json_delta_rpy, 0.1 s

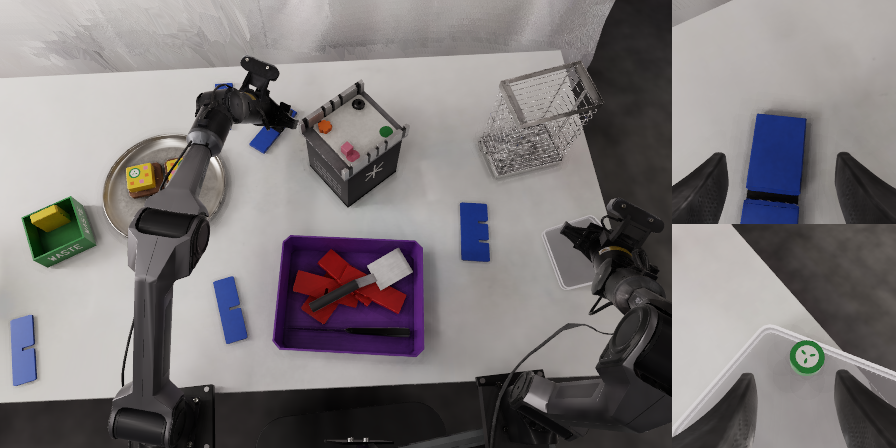R 288 -493 74, 58 -40 -71, -56 -83 1, 42. L 613 130 70, 54 -30 -79, -49 -87 0, 60. Camera -2 0 906, 38 1 -93, -4 -100 -2

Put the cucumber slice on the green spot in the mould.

{"right": {"position": {"x": -0.1, "y": 1.0, "z": 0.0}, "rotation": {"roll": -0.3, "pitch": -0.1, "yaw": 0.1}}}
